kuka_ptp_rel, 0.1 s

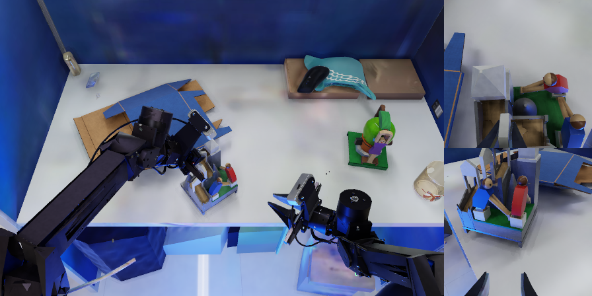R joints 6 92 28 45 -48 -15, 356 -142 105, 56 79 -25, 81 -58 -1, 21. L joints -26 114 98 -33 21 25, 460 27 152, 38 -59 -71, -83 -55 1, 6. Camera -6 3 854, 57 -3 -82, -6 -100 0

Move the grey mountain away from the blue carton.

R: PTP_REL {A1 -0.14, A2 0.09, A3 0.12, A4 -0.08, A5 -0.13, A6 -0.07}
R: GRIP(21.1)
L: PTP_REL {A1 0.25, A2 -2.63, A3 -1.29, A4 -0.53, A5 -1.46, A6 -1.74}
L: GRIP(0.0)
